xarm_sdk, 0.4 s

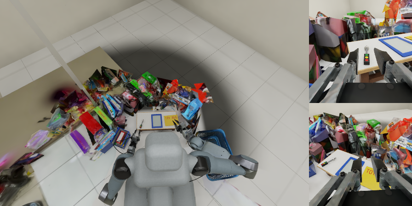R 403 -155 365, 80 47 -37, 50 -86 0, 20. L 388 189 195, 95 -27 -13, -27 -96 -3, 31. Camera -85 35 1647, 47 -1 -88, -3 -100 -1
right.set_servo_cartesian([403.2, -154.6, 365.4, 179.4, -68.2, 30.8])
right.set_gripper_position(170)
left.set_servo_cartesian([388.4, 189.1, 195.0, -167.3, -82.3, -28.5])
left.set_gripper_position(257)

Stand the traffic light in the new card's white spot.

right.set_gripper_position(173)
left.set_servo_cartesian([392.3, 181.2, 182.1, -176.8, -83.6, -18.8])
left.set_gripper_position(251)
